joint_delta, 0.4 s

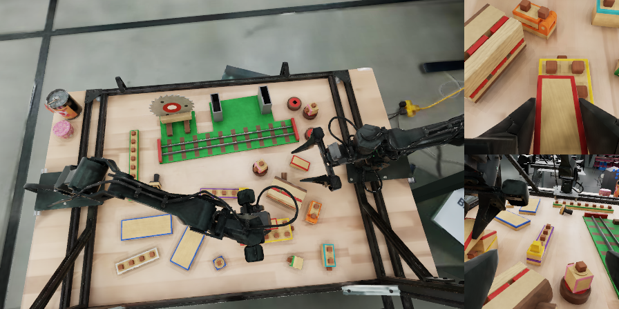R joints 5 11 0 1 -2 -4, -27 -218 146, -12 98 -18, 99 14 7, 80. L joints -21 131 101 -19 -17 -16, -176 -107 88, 3 -70 -72, -100 -3 -1, 31. Camera -261 -15 890, 36 -2 -93, -9 -100 -2

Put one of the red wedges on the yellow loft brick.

L512592633473497513469
